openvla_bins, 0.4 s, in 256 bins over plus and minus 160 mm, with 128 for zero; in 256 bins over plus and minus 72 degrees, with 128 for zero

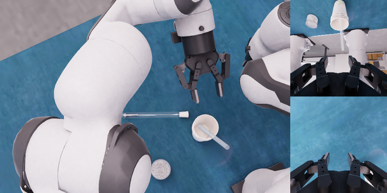R 288 -68 1008, 0 28 96, 2 96 -28, 44. L 154 -7 890, 22 93 31, 96 -26 9, 50. Camera 1112, 0 -28 -96

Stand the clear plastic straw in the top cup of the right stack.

128 128 128 128 128 128 131 128 128 128 128 128 128 150
